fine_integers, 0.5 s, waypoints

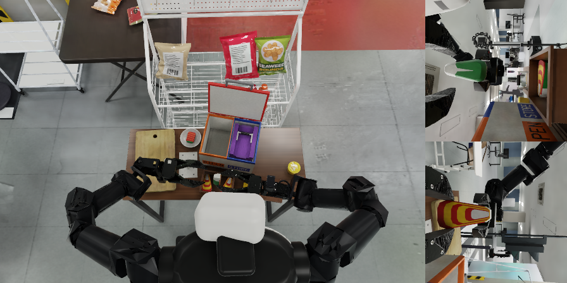R 315 20 180, 21 98 0, 98 -21 3, 46. L 329 77 208, -18 -98 -1, 98 -18 -2, 55. Camera 9 43 1347, 38 0 -93, -3 -100 -1
31460,1968,18017,-13535,-11329,-13861,4624,32919,7695,20772,13403,11378,-13550,5535

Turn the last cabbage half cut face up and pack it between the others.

32209,1820,16650,-12788,-15322,-12543,4178,35083,11365,18713,12220,15589,-12315,5186
